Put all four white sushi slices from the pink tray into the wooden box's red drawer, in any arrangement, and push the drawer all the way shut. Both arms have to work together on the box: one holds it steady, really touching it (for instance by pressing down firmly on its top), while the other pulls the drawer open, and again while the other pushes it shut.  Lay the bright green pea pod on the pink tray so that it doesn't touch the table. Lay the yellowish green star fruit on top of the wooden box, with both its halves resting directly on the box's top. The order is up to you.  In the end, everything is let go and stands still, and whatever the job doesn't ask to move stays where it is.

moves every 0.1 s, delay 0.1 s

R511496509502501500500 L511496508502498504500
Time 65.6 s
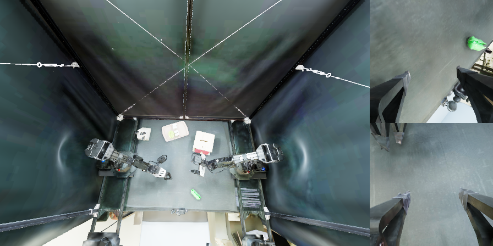C564 R514779301423564504518515597061 L476797283564574482570433476060

R523492518503502499500 L522492515504497507500
R522488519503503500500 L526488515504497506500
R523485523501505500500 L530486516505497506500
R526484525502505500500 L534484518507497507500
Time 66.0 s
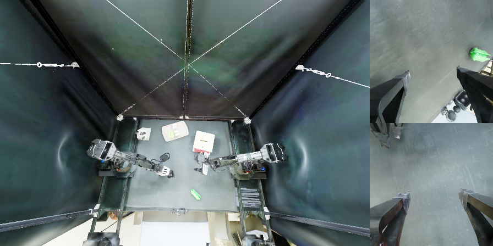C564 R522777306425566508518508598061 L482797288557582488578442476060

R528481528502506500500 L537482521508496507500
R520486520501505500500 L528485515506497504500
R520486520500505500500 L528484515507497503500
R522484524502504499500 L532483517508497504500
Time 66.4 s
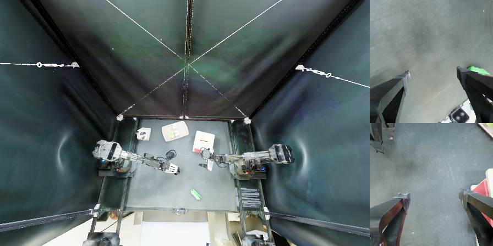C564 R529773313426567512521505598061 L490794293549587497584451475060

R526481529502505499500 L537480520510496505500
R519486521501504500500 L528483516508497503500
R519487522500504499500 L528483515508496502500
R521486525501504498500 L531482516510495502500
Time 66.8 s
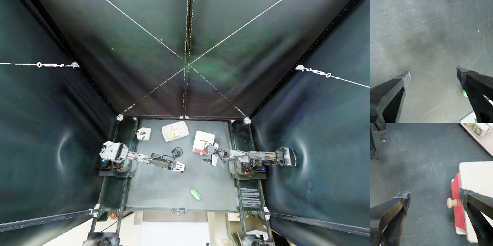C564 R537769321428568517524501597061 L499791299542590507588461475060

R524482532501505499500 L536478518512495502500
R515485522500504500500 L526482512509498500500
R513485523499504501500 L527482511510497499500
R516485526500502500500 L531482513512496499500
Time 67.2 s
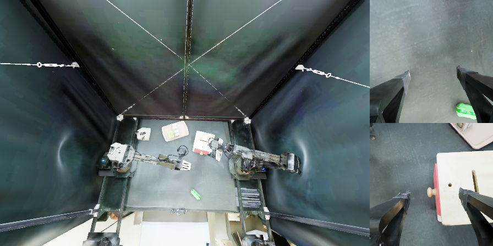C564 R545766329432571519525498597061 L509788306536591522592469476060

R518484533500504500500 L532481515513496500500
R518490535498505500500 L532483513514497499500
R517496535498504500500 L532484513514497498500
R517499537498504500500 L532485513514497497500
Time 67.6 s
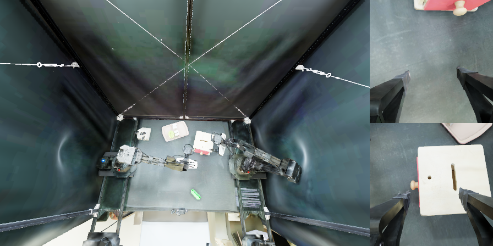C564 R553765340435573521527496596061 L518787312532587538594476477060

R512504533497503500500 L530486512514497497500
R508509527497503501500 L526488511513497497500
R504509522497502501500 L522489510511497497500
R504509518498502501500 L519487507509498496500
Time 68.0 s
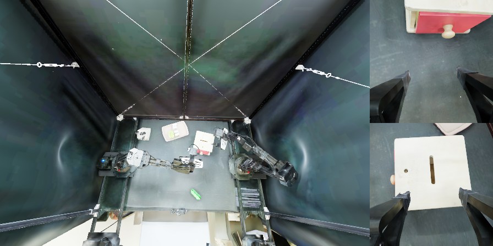C564 R557768349437575520528498596061 L525788317529581551595480478060

R503507515 L515486505507499496500
R500507510498502501500 L513487503505500495500
R499508507 L511489502504500496500
R498508506 L510489502504500496500
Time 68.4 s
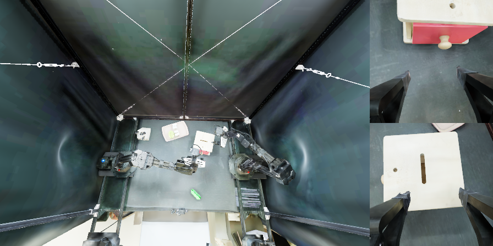C564 R558771352437575519528499596061 L529789320527577557596482478060

R498508505 L510488502504500496500
R499507505 L510488503503500496500
R499507505499502500500 L509488502503500496500
R499505504 L508487502503500495500
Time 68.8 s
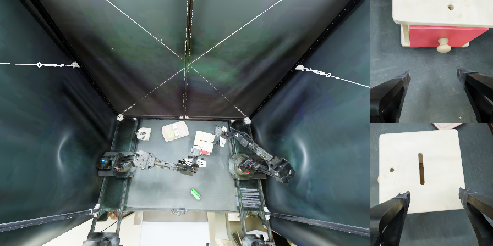C564 R557774353437575519529500596061 L530791321527575560596483478060

R499503503 L507485500502500495500
R499501502 L506485498501501496500
L505485499501501497500
L506484498501501496500
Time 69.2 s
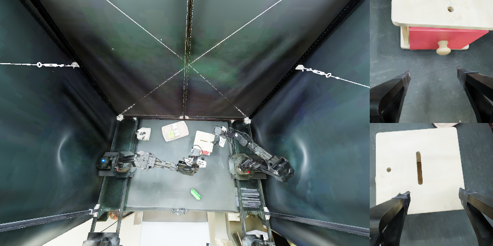C564 R557775354437576519529500596061 L531792322527574561596482479060

L505485498501501496500
L505486498500500497500
L504487498
L502491498
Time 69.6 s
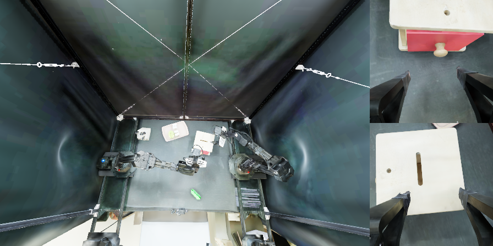C564 R557775354437575519530500596061 L532790322529573562596481479060

L500494498
L500496498
L500497499
hold
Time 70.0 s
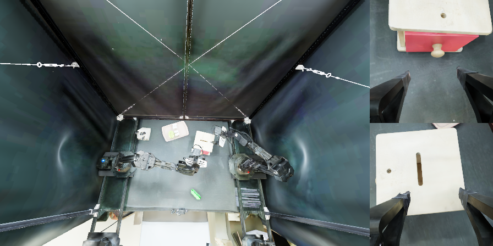C564 R557775354437575519530500595061 L532788322529573562596480479060

hold
hold
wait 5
R497511504 L507509506493502501487
R494520507500502500500 L513517509486503503487
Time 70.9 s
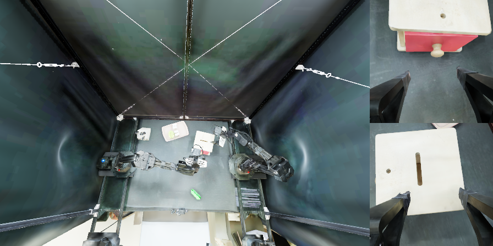C564 R557775355437575520530500595061 L532788321530574560595480478057

R496519505 L511516513489501503493
R496516501 L508521519491499503500
R494514498 L507524515493500503500
R494514497 L508524512493500503500
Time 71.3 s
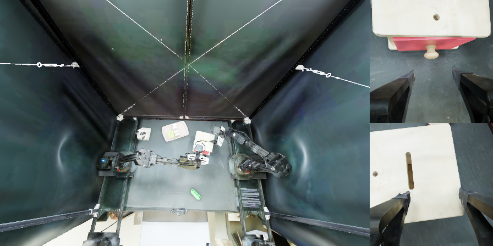C564 R555781358437575522533500594061 L536791324530582548595479477047

R495512497 L506522512495500502500
R497510496 L504519512497499502500
R499509495 L503518511
R500509495 L502517510
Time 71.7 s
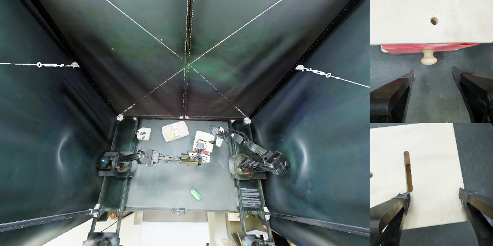C564 R554784358437574522533500594061 L539795326529585545595479478047

R501510494 L501517511
R502512493 L501517511
R503514492 L502515512
R503513493498498498500 L501514509
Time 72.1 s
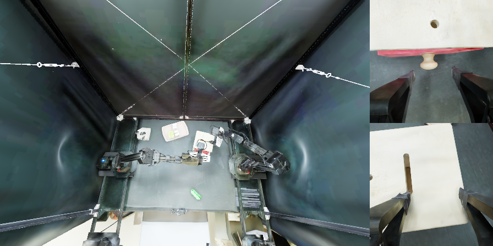C564 R554784358435573523533500594061 L539798328529585544595479478047

R504513493498498497500 L500511507
R504513493498498497500 L499509507
R503513492498498497500 L499510506
R504513493498498497500 L498510507
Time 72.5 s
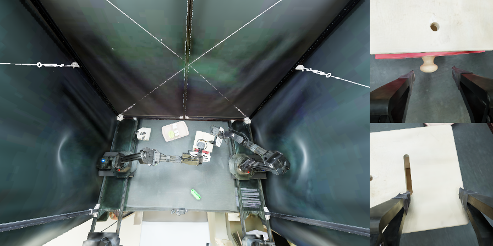C564 R553784358435572523533500594061 L540798328529585544595479478047

R504513492498498496500 L499510506
R504513493498498496500 L498508505
R504513493498498496500 L499505503
R504512493498498497500 L499502501
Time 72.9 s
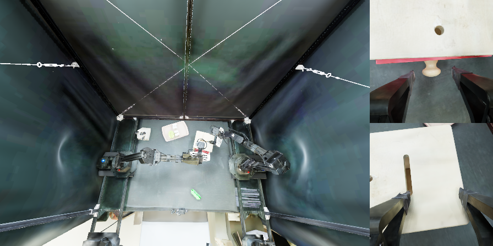C564 R553784358435572524534500594061 L539800330528585545596480479047

R504514492498497496500 L499502501
R504513493498498496500
R504512493498498496500
R504513492498498496500
R504513492498497497500
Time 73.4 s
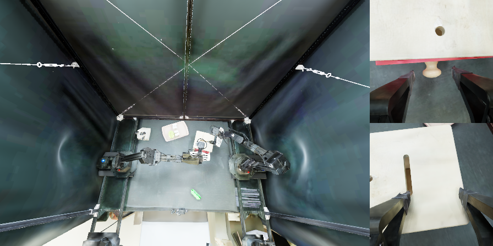C564 R553784358435572524534500594061 L540800330528585545596480479047

R504513493498497496500 L499502500
R504513492498498496500
R504513492498498496500
R504513493498498496500
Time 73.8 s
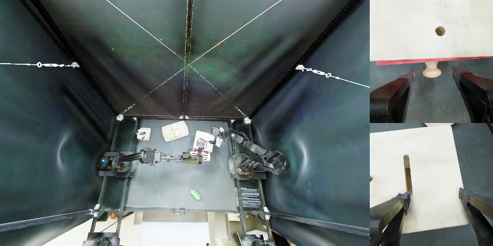C564 R553784358435572524534500594061 L539800330528585545596480479047

R504513492498498496500 L500501500500500500494
R504513492498498496500 L500501500500500500494
R504513492498497496500 L500501500500500500487
R504513493498498497500 L499501499500500500487
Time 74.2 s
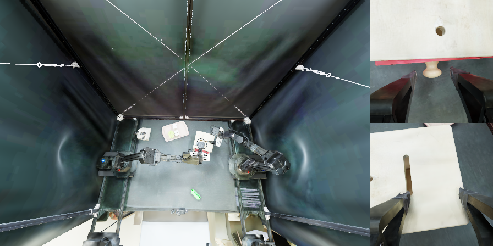C564 R553784358435572524534500594061 L539800330528585545596480479040

R504513492498498496500 L500500500500500500487
R504512493498498497500 L499500501500500500487
R504513493498497496500 L500498500500500500487
R504514492498497496500 L501498499500500500487
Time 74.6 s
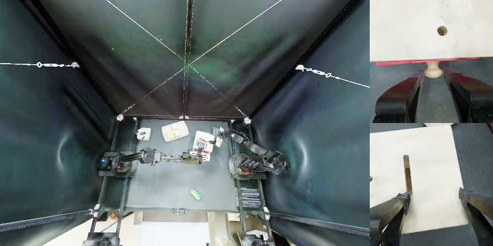C564 R553784358435572524534500594061 L539801330528585545596480479024

R504513492498497496500 L501498499500500500494
R504513493498497496500 L501498500500500499494
R504513493498498496500 L498498487500500499494
R504513493498498496500 L495498478500500500504
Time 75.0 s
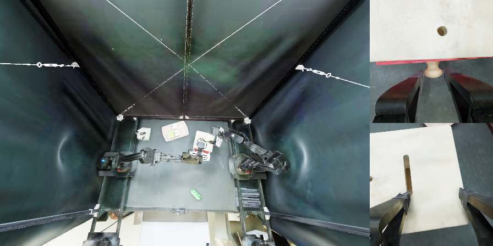C564 R553784358435572524534500594061 L539801330528585545596480479024

R504513493498497496500 L492499469
R504513492498497496500 L492498463
R504513493498498496500 L491499462
R504513493498498496500 L492498462
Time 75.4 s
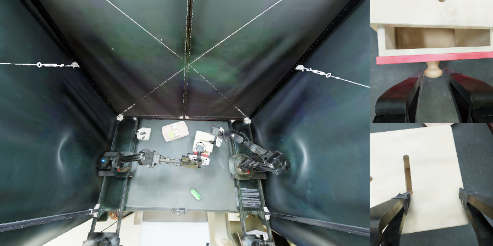C564 R553784358435572524534500594061 L537801322527585545596480479024

R504512493498497496500 L494498472
R504514492498497496500 L495498476
R504513493498497496500 L495498479
R504513493498498496500 L495498477
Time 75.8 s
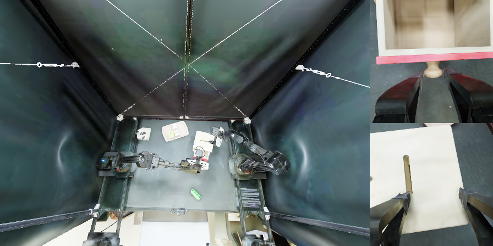C564 R553784358435572524534500594061 L535801314527585545596480480024

R504513493498498496500 L495498478
R504513492498497496500 L496498482
R504513492498497496500 L496498484
R504513493498497496500 L497498485
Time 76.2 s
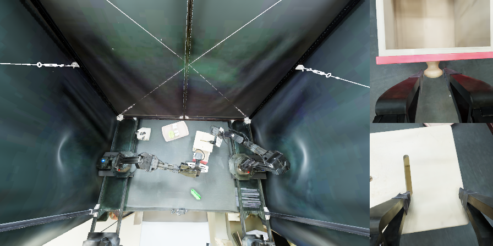C564 R553784358435572524534500594061 L534801309527585545596480480024

R504513492498497496500 L497499484
R504512493498497497500 L497498485
R504513493498498496500 L498497486
R504513492498498496500 L498498490
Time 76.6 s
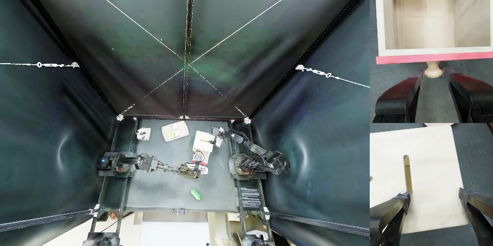C564 R553784358435572524534500594061 L534801307527585545596480480024

R504513492498497496500 L498498493
R504512493498497496500 L499498493
R504513492498498496500 L499498493
R504513492498498496500 L499498493
R504512493498497497500 L499498493
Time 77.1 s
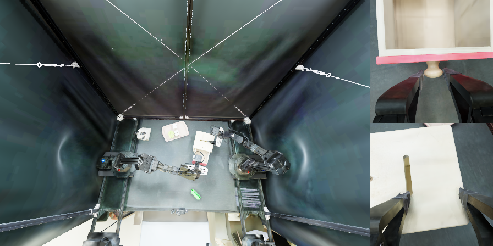C564 R553784358435572524534500594061 L533801306527585545596480480024

R504513493498497496500 L500498496
R504512492498498497500
R504513493498498496500 L500498500
R504513492498497496500
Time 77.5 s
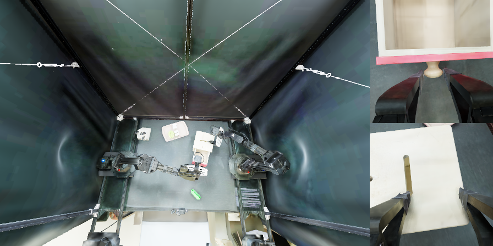C564 R553784358435572524534500594061 L533801305527585545596480479024

R505513492498498496500 L500498499
R504513493498498496500
R504512493498497496500 L501498500
R504513493498497496500
R505514492498498496500
R504513492498498496500
R504513492498497496500 L501498500
R504512493498497496500 L500498501
R504513493498498496500 L501498500
R504513492498498496500
R505513493498497496500 L501498500
R504513492498497496500
R504512493498497496500
R504513492498498496500 L500499501500500500536
R504513493498498496500 L500499501500500500536
R504513492498497496500 L501500501500500499524
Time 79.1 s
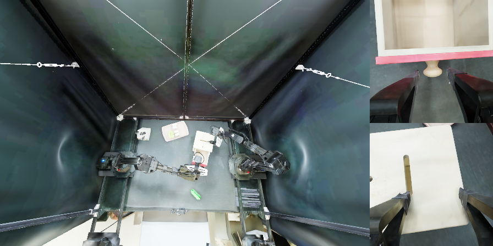C564 R553784358435572524534500594061 L533800304528585545595480478054

R504513493498497496500 L500502503500499500506
R504513493498498497500 L500502503
R504513492498497497500 L499503503
R504513492498497496500 L500502501
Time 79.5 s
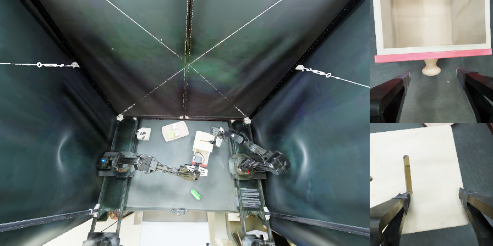C564 R553784358435572524534499594061 L533800304528585544595480478059

R504513492498498496500 L496485499499501501500
R504513492498498496500 L491469498
R504513492498497496500 L480453502497507505500
R504513493498497496500 L470447507495512508500
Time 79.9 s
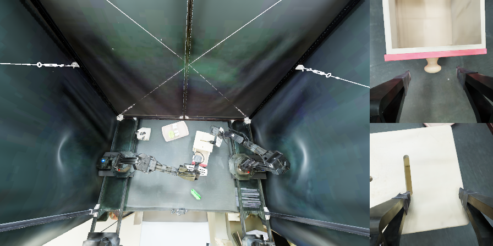C564 R553784358435572524534500594061 L531791303528586542595482474059

R504512493498498496500 L467461518494512509500
R504512493498498496500 L469476529495510508500
R505513492498497496500 L472486534496509508500
R504513492498497496500 L480493524497506506500
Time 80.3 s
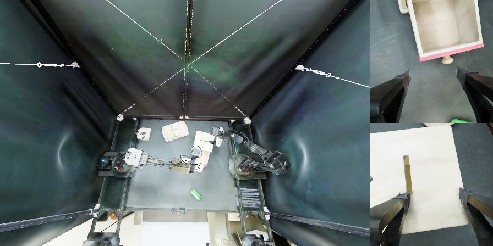C564 R553784358435572524534500594061 L521779309526590534592488462059

R505513492498498496500 L482496524497507506500
R504513493498498496500 L480498527497510506500
R504513492498497496500 L478496534497511506500
R505513493498497496500 L484498528498506504500
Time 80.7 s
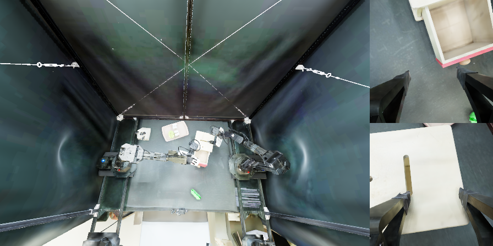C564 R553784358435572524534500594061 L514775319524593528586493450059

R504513492498497496500 L484501528498507504500
R504513493498498496500 L483503530498510505500
R504513492498497496500 L481502535498512505500
R505513493498498496500 L485503530498507504500
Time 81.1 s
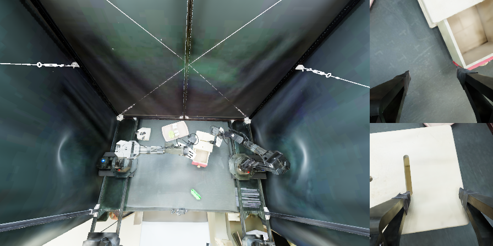C564 R553784358435572524534500594061 L509773328523594524580496441059

R504513493498497496500 L485504528498508504500
R504512492498497497500 L484506529498511504500
R504513492498497496500 L481507534498512504500
R504513492498497496500 L486508529498507503500
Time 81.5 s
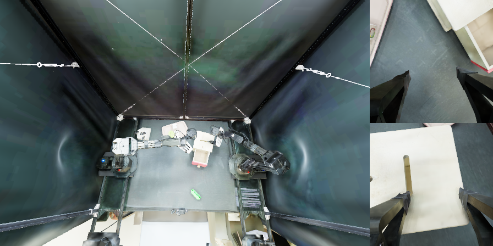C564 R553784358435572524534499594061 L504772339522595520572498430059

R504513492498498496500 L486509528499507503500
R504513493498498496500 L485510529499510503500
R504513493498497496500 L482511534499512503500
R504513493498497496500 L486510528498508502500
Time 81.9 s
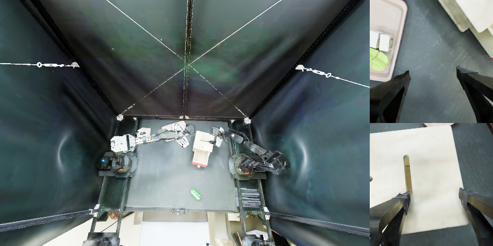C564 R553784358435572524534500594061 L499773349522596517562500422059

R504512493498498497500 L486512528498507501500
R504513492498498496500 L486515528498510501500
R504513492498498496500 L484518533498511502500
R504513493498497496500 L487515526498507502500
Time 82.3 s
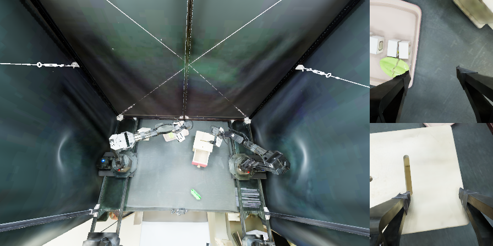C564 R553784358435572524534500594061 L494775360523596514551501414059

R504513492498497496500 L488520521498506502500
R504512493498497496500 L491525517498507501500
R504513492498497496500 L491526516498507502500
R504513493498498496500 L491525516498505502500
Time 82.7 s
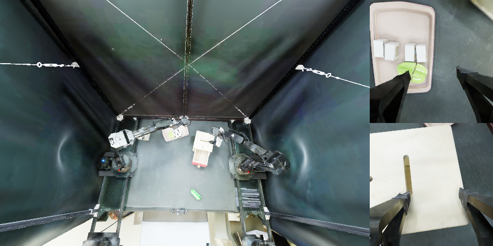C564 R553784358435572524534500594061 L490778368524596513542501409059

R504513492498497496500 L492522512497503502500
R504513492498497496500 L495522507497502502500
R504512493498498496500 L496522504497501502500
R505513493498498496500 L497522503497500502500
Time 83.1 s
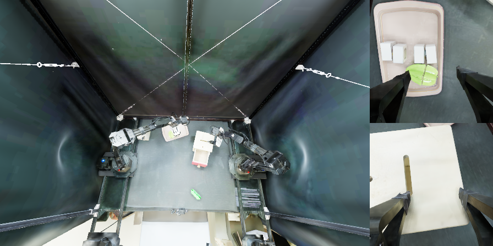C564 R553784358435572524534500594061 L488782373524596511538501407059

R504513492498497496500 L497521503
R504513492498497496500 L497521503
R504513492498497496500 L496521503
R504513493498497496500 L497519502
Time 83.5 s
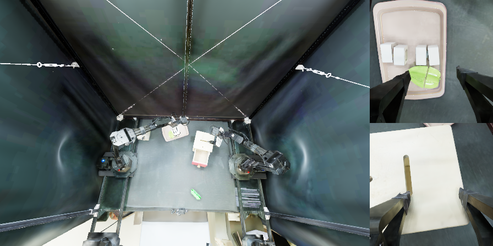C564 R553784358435572524534500594061 L488784374524596511538501407059

R504513493498497496500 L498517501
R504512493498497497500 L498514499
R504513492498497496500 L498513499
R504512492498498497500 L498512499
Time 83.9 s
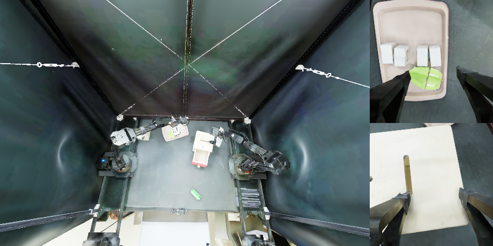C564 R553784358435572524534500594061 L488786375524596511538501407059

R504513492498498496500 L498513499
R504513492498498496500 L498509499
R504513493498498496500 L499505499
R505513493498498496500 L499503500
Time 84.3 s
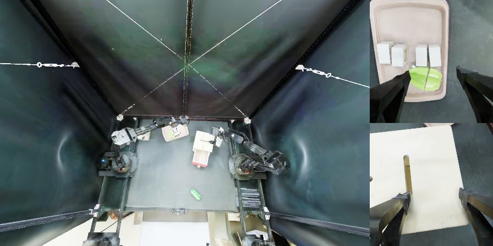C564 R553784358435572524534500594061 L487788374523597510538500408059

R504513492498497496500
R504513492498497496500
R505514492498497496500
R505513493498498497500
R505513492498498496500
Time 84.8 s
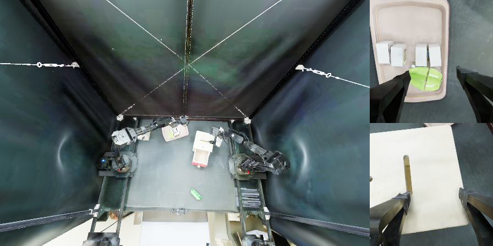C564 R553784358435572524534499594061 L487789374523597509538500408059

R504512492498497496500
R504513492498497496500
R504513493498498496500
R504513493498498496500
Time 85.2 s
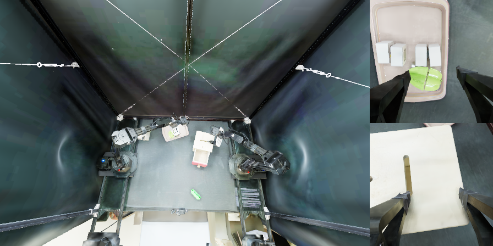C564 R553784358435572524534500594061 L487789374523597509538500408059

R505513493498498496500
R504513493498497496500 L502514504500501500500
R505513493498498496500 L504525506
R505513492498498496500 L502522506
R505513492498497496500 L501520505
R505513493498497496500 L502519503
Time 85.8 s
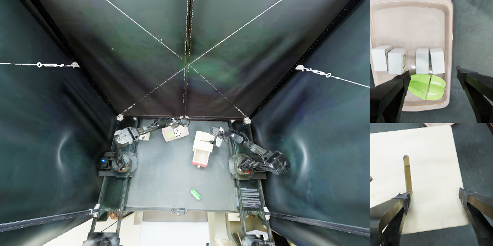C564 R553784358435572524534500594061 L488796376523597509537500407059

R505513492498498496500 L502515502
R504512493498498496500 L503513500
R504513491498497496500 L504511498
R505513493498497496500 L504511497501501500500
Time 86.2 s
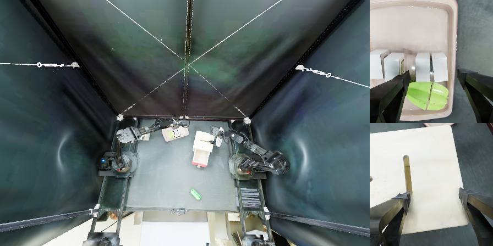C564 R553784358435572524534500594061 L489801376523597509537500407059

R504513492498497496500 L503507496
R504513493498497496500 L502506498
R504513492498497496500 L502506499
R505513492498497496500 L502507500
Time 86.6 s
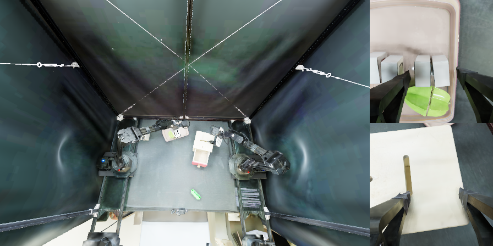C564 R553784358435572524534500594061 L489804376523597509537500407059

R504512493498498497500 L501507501500500499500
R504513493498498496500 L500506501
R504513493498497496500 L500504500
R504513492498497496500
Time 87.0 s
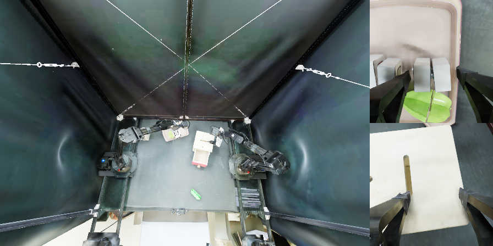C564 R553784358435572524534500594061 L489807376523597509537500407059

R504513492498497496500
R504513493498498496500
R504513492498497496500
R504512492498497497500
R504513492498497496500
R504513492498498496500
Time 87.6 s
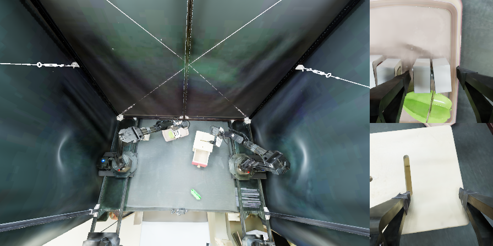C564 R553784358435572524534499594061 L489807376523597509537500407059

R504513492498497496500
R505513493498497496500
R504513492498498496500 L500500500500500500494
R504513492498497496500 L501499500500500500494
